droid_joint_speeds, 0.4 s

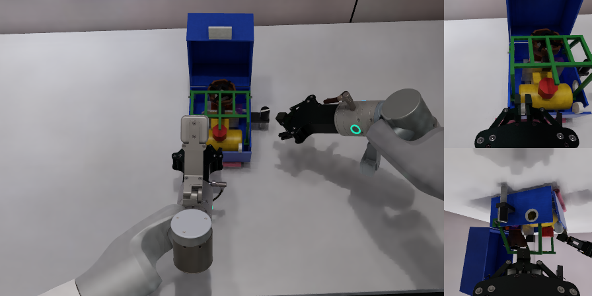R joints 99 35 -127 -60 -92 -7 -40, 619 -177 125, 41 65 -64, -84 54 0, 0. L joints -51 14 71 -84 -78 19 63, 601 -24 91, 88 -8 -46, -9 -100 0, 6. Camera 114 -25 1039, 45 -4 -89, -9 -100 0

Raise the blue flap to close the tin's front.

[0.00, 0.00, 0.00, 0.00, 0.00, 0.00, 0.00, 1.00, -0.03, -0.04, 0.00, 0.12, 0.01, 0.00, -0.07, 0.97]
